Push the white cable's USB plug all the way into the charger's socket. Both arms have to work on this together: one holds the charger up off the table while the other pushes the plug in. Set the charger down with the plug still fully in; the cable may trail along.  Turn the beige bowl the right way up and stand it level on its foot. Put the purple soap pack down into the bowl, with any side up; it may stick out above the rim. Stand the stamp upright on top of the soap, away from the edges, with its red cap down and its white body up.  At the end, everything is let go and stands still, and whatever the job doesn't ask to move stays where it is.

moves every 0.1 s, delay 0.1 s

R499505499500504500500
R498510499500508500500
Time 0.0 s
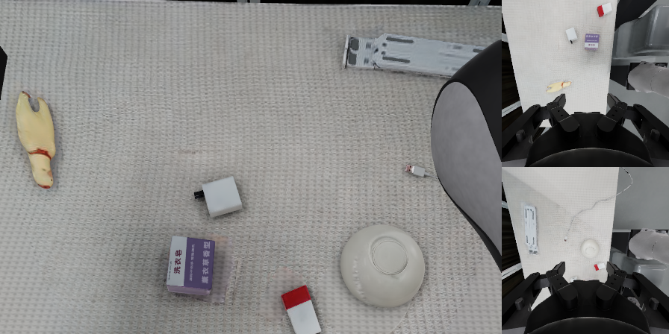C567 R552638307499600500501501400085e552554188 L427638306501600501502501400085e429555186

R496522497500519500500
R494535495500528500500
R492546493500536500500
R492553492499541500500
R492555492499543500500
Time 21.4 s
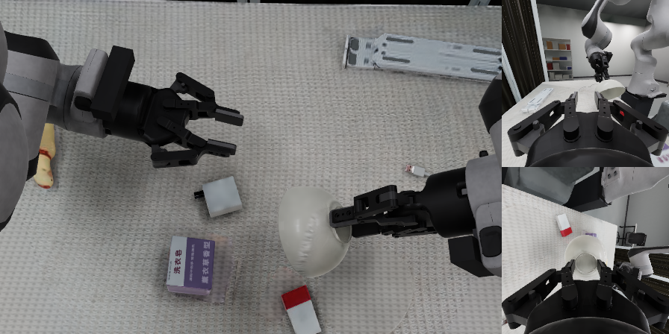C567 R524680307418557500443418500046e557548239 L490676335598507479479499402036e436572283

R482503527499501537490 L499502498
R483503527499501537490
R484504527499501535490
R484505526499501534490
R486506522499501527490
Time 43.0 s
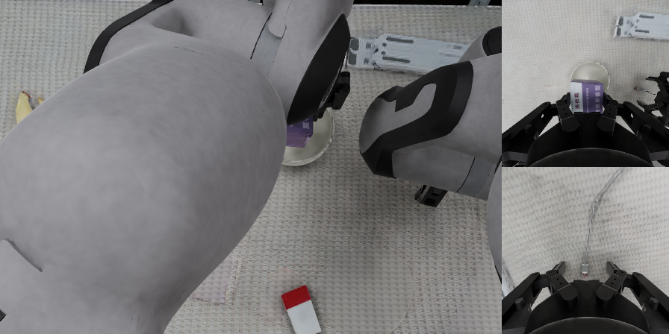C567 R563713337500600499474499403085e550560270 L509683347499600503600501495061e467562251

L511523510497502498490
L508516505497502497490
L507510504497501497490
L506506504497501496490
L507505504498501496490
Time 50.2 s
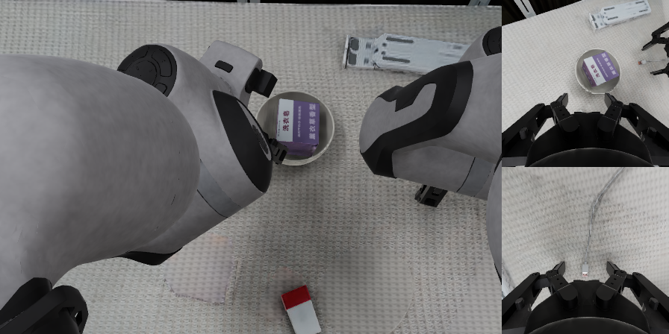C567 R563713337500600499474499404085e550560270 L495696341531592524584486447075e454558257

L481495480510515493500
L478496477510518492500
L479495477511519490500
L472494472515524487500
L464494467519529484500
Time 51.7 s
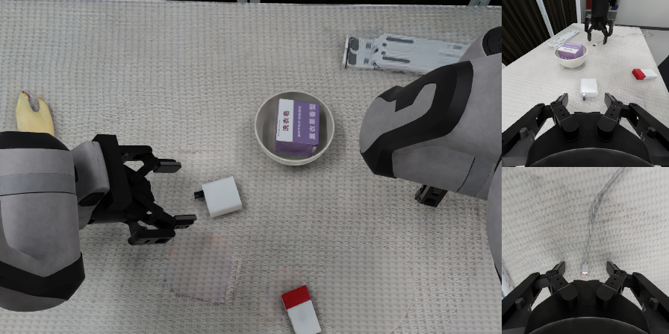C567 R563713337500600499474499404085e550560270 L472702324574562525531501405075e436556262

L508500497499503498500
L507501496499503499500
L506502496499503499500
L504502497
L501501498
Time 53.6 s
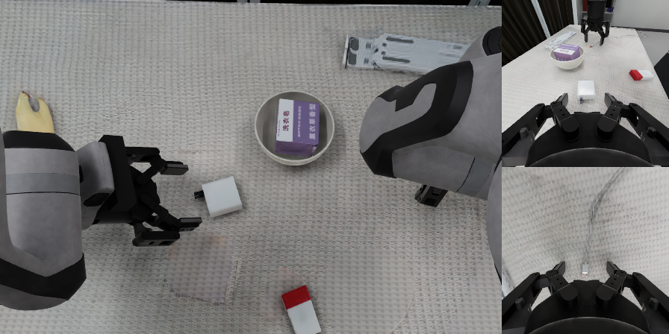C567 R563713337500600499474499404085e550560270 L475702323576561522527500404075e437557263

R497499501500503500500 L517516506
R497499501500503500500 L519519508
R497499501500503500500 L519520509
R497499501500503500500 L518519509
R497499500500503500460 L514516508
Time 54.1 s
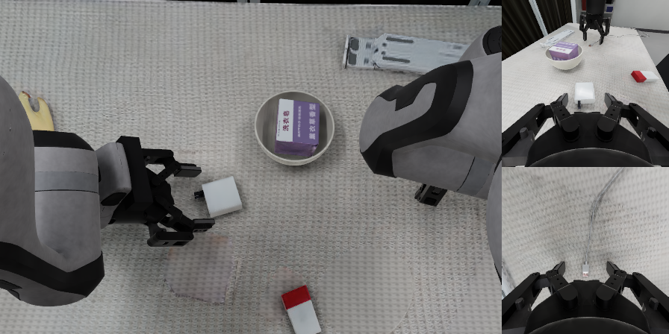C567 R563713337500600500473500404085e550560270 L480706324576561520527498404075e440559266

R497499500500502500460 L511513507
R498500500500501500460 L508509506
R498500500500501500466 L506506506
R500500500500500500482 L505504505
R501500499500500500492 L504503504
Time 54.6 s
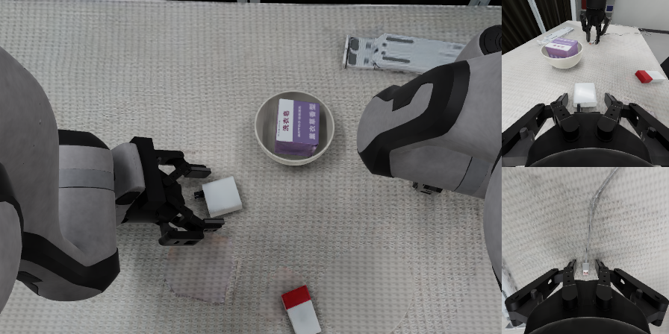C567 R562713338500600500471500404036e549560270 L482709325576562520527498404075e442562270

R501500498 L504503504
R501500498 L504503503
L504503503
L503504502
R501500498499500500468 L501503502501499501460
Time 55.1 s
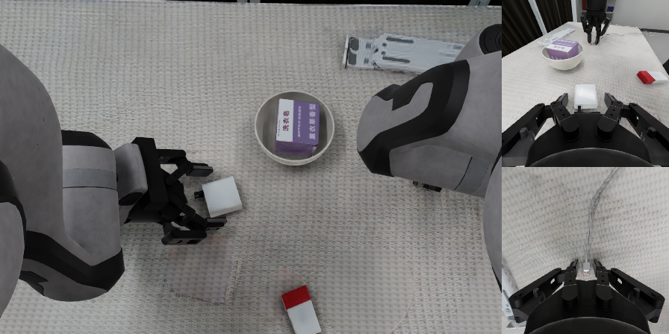C567 R562713338500600500471500404032e549560270 L483709325576561521527499404075e443562270

R501500498499500500468 L499503502500499501460
R501500498499500500471 L498501502500499501460
R500501497499500500486 L497500502500500501460
R500501497500500500486 L498500501500500500460
R500501497500500500486 L498500500500500500460
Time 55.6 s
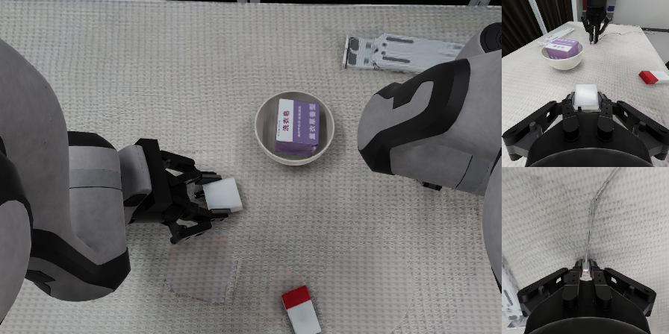C567 R562712338500600500471500404014e549560270 L484710326576561522528500404046e443563270

R500501498 L498500500500500500460
R500501498
R500501498
R500501498
R500501498
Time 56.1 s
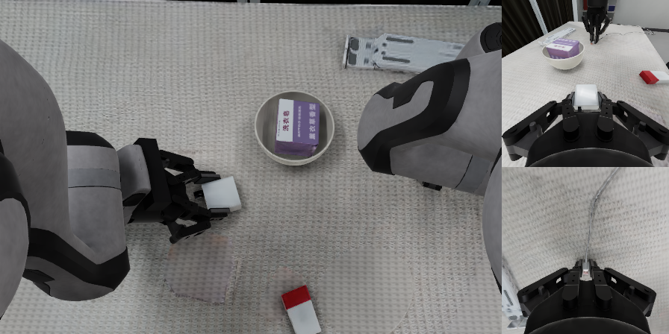C567 R562712338500600500471500404014e549560269 L483710326576561522528500404046e443562270

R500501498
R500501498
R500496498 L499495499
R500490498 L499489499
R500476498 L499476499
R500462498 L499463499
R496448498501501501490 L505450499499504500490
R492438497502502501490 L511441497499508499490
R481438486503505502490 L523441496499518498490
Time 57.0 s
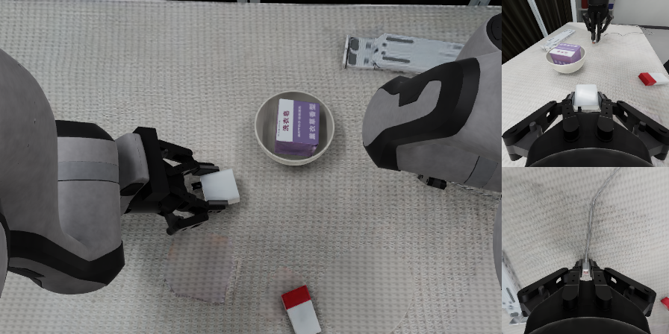C567 R562707336499600497470497405014e549557264 L483705328576562520525501403046e441560267

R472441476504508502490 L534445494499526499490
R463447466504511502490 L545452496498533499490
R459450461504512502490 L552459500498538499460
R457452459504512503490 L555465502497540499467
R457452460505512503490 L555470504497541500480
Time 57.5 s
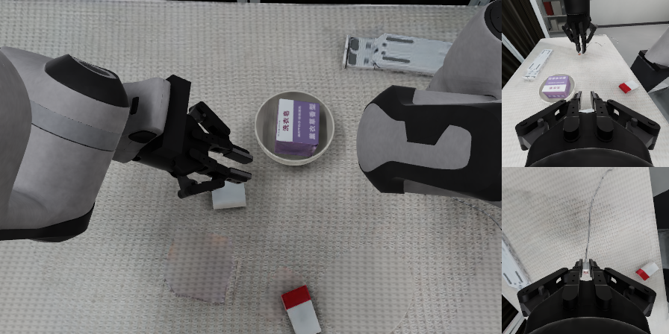C567 R550691327496600498459496409014e553549245 L495686328578562492487503401013e439555259

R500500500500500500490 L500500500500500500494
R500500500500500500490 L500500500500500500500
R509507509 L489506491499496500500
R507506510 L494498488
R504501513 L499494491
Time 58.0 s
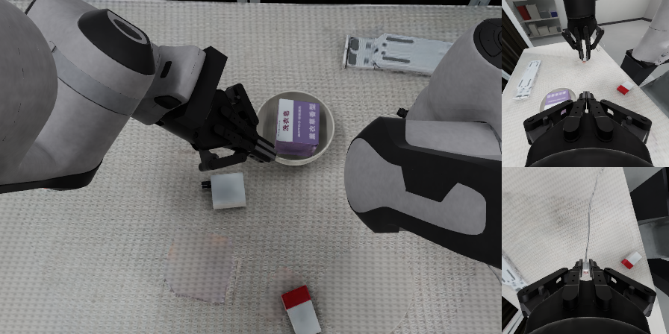C567 R544687319493600497453494412014e555547234 L501682331576562480471504404001e441557262

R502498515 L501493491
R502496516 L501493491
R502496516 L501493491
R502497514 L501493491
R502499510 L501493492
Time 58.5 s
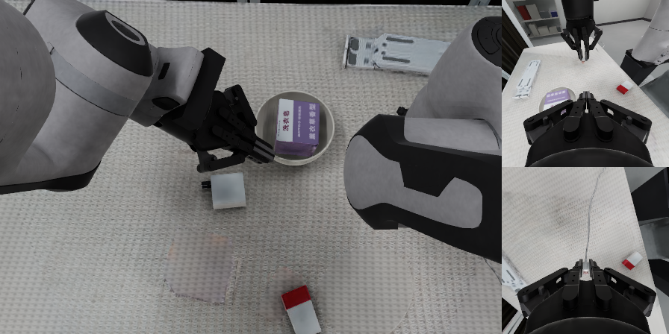C567 R544687320494600497454495411014e555547235 L500682330576562480471504404001e441557262

R502501506 L501495494
R502501502 L501497497
L502499499
hold
L501502501
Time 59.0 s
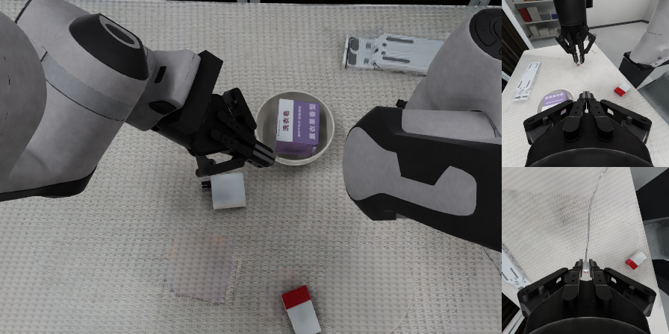C567 R544688322494600498454496411014e554547237 L501680328577561480472504404001e441556259

L500502502
L500502502
L500502502
L500502501
L500502501
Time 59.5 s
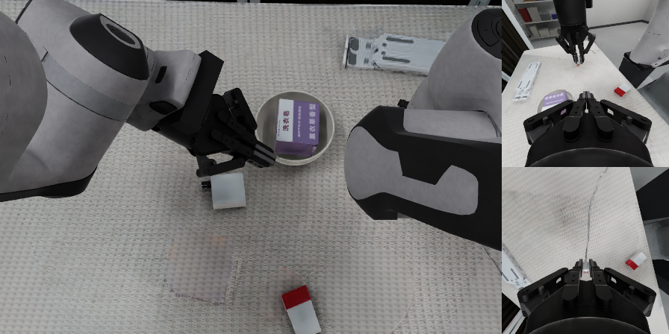C567 R545688322494600498454496411014e554547237 L501680328577561480472504404001e441556259

L500502501
L494506501499498501540
L488509501499496501540
L474518499499491501540
L462526498498486501540
L448535496499482501540
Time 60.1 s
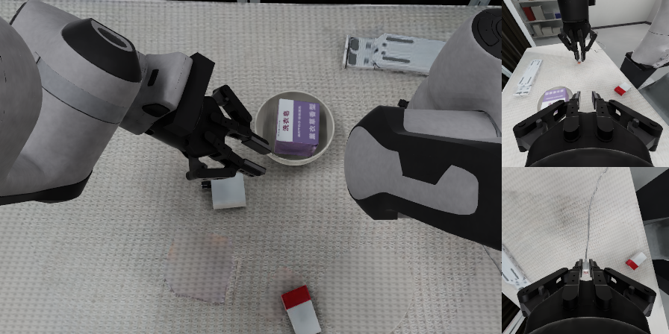C567 R545688322494600498454496411014e554547237 L497682328578561483477503403030e440556260

L440539495498479502540
L442540495498479502528
L447539495498481502516
L466534497499486501505
L482531499500490501500
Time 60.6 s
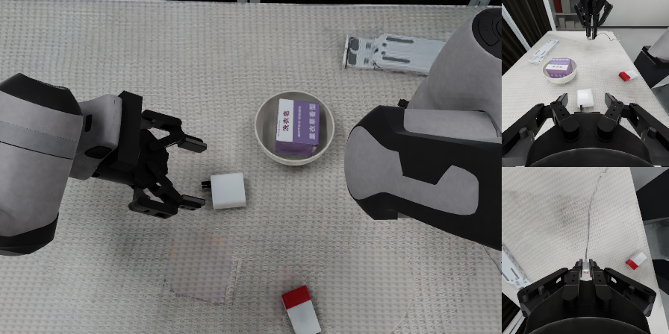C567 R545687322494600498454496411014e554547237 L477696327579561502503500400076e437557263

L496524501500495501500
R499500498 L504518502
R500501498 L506512502
L506507504
L505505505
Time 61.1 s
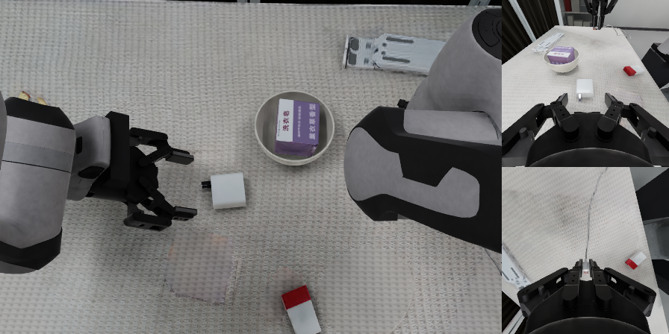C567 R545687322494600498454496411014e554547236 L475702326579561507510498401076e438559267

L503504505
L503505505
L503505505
L503504504
L502504503
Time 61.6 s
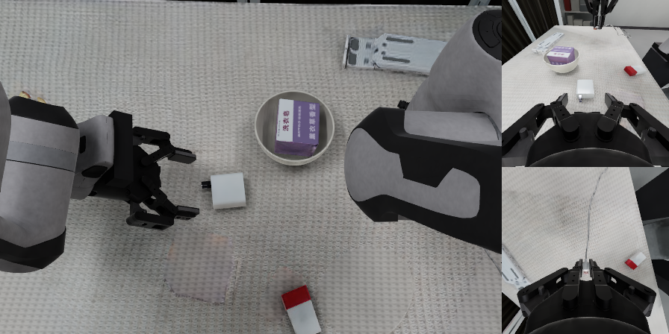C567 R545687322494600498454496411014e554547236 L476702327579561507510499400076e438560267

L500503502
L498502501
L498500501
L498499500
L498498500
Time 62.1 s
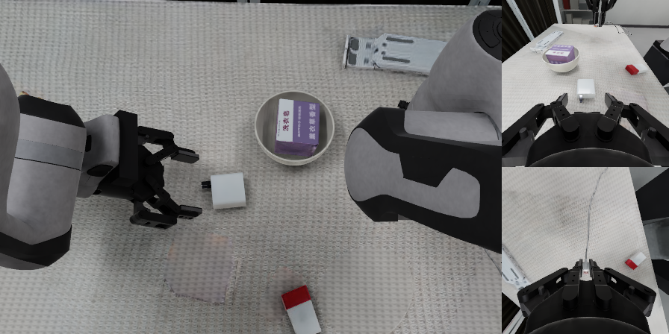C567 R545687322494600498454496411014e554547236 L476704327578562507509499400076e439560268

L498498500
L499498500
hold
L501498499
L501498499
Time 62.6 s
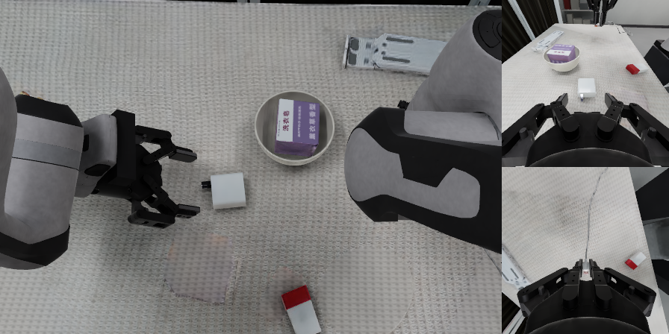C567 R545687322494600498454496411014e554547236 L476704328578562507510499400076e439561269

L501498499
L503500499
L505501499
L510505500
L515509500
L518513501
L519518501
L517519502
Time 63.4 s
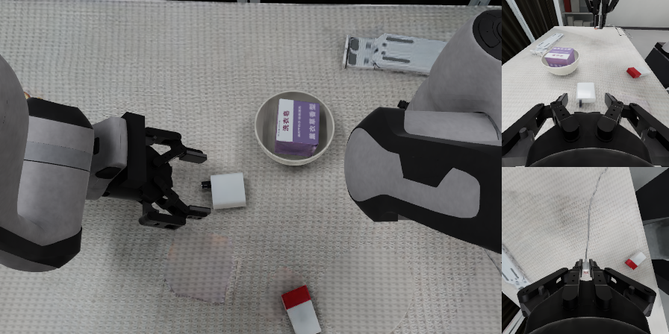C567 R545687322494600498454496411014e554547236 L480704327579560508510500401076e440561269

L515520502
L512518503
L510515503
L507512503
L505510502
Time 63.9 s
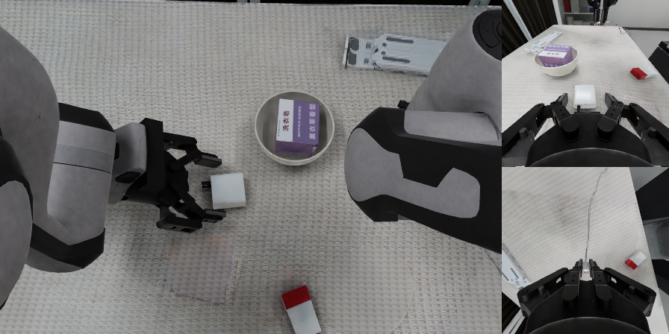C567 R545687322494600498454496411014e554547236 L485708328579560507510499400076e442564272

L503508502
L502507501
L502506501
L502506501
L502506501500500503460
L502506501500500502460
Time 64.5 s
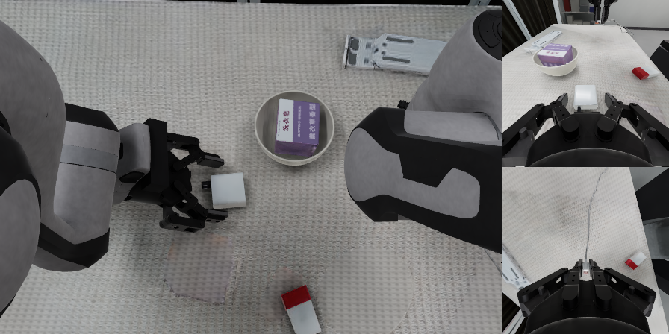C567 R545687322494600498454496411014e554547236 L486709328579561508510499400076e443565273

L501504500500500502460
L499503501500500501460
L497501501500499500460
L495498501500499500460
L495498501500499500460
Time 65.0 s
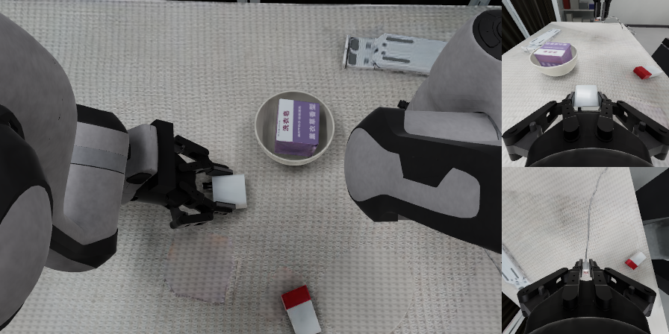C567 R545687322494600498454496411014e554547236 L487710328578562507509500400046e444565273

L495498500
L495498500
L495498500
L495498500
L495498500
L495498500
L495498500
L496498500
L498498499
L499498498
L500498498
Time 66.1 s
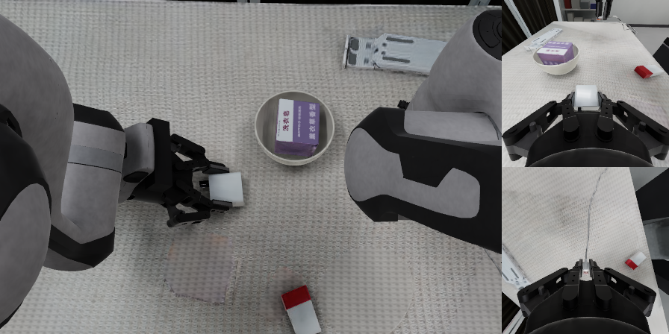C567 R545687322494600498454496411014e554547236 L485710329578562508511500401046e444565273

L500498498
L500498498
L500498498
L500498498
L500498498
L500498498
L501498498
L501498498
L502498499
L502498500
L502498501
L502499501
hold
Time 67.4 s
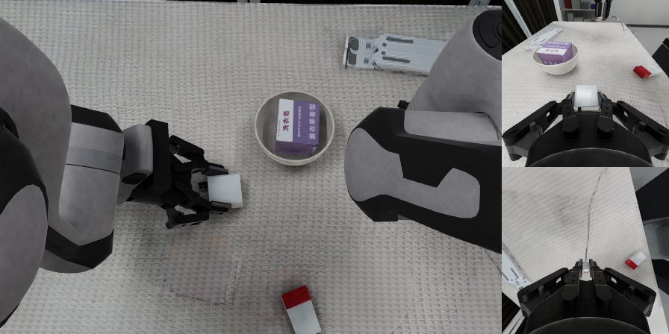C567 R545687322494600498454496411014e554547236 L485710328578562508511500401046e444565273

hold
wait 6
R497496497500501500490 L500496501
R494493495501502500490 L500491501
R486483487502504500490 L500479501
R479473480504507501490 L499468500
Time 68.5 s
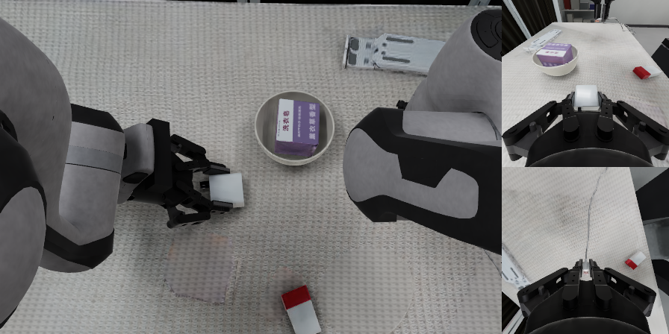C567 R544687322494600498454496411014e554547235 L486709328578562508510500400046e443564272

R474468477504508501490 L502459499499502500490
R474466474504508501490 L504453498499504501490
R478474480503506500490 L515453498499511501490
R482483487502504499490 L525456498499518501490
R488492492501503498490 L538460499499526501490
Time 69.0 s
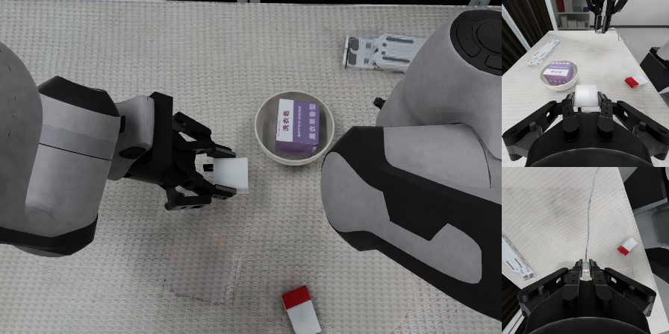C567 R534678319492600504448499414014e556546225 L488695329579562501501500400046e441558264

R492498494499502498490 L548464502499531500490
R496500494499502498490 L553469506498533500490
R498500495 L555473507498534501490
R498500495 L550483506498529501490
R498500495 L545492505498523501490
